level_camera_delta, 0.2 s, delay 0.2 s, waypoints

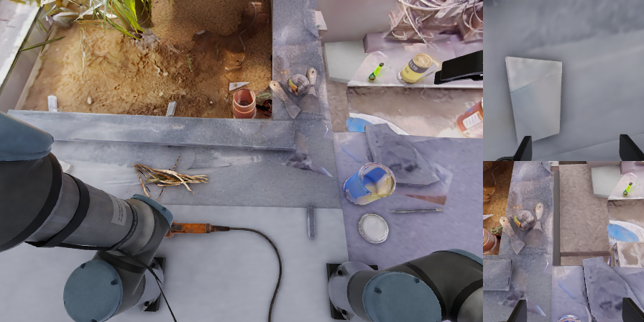R 376 335 285, 0 88 48, 100 2 -3, 88. L -600 694 217, 0 100 -1, 96 -1 -27, 82. Camera 767, -1 93 37, 100 1 0

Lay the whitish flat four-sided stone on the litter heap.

R500500500500500500501 L467515535500501500501
